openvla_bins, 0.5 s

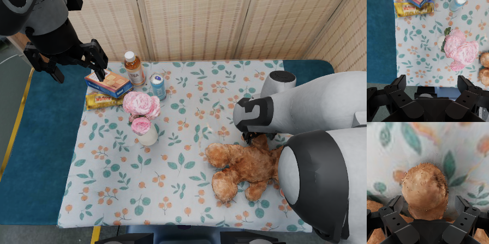R 302 71 887, 7 62 79, 98 -19 6, 85. L -233 -101 512, 2 47 88, 100 -4 0, 85. Camera 880, -2 -39 -92

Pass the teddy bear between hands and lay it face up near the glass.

128 128 128 128 128 128 255 128 128 128 128 128 128 254
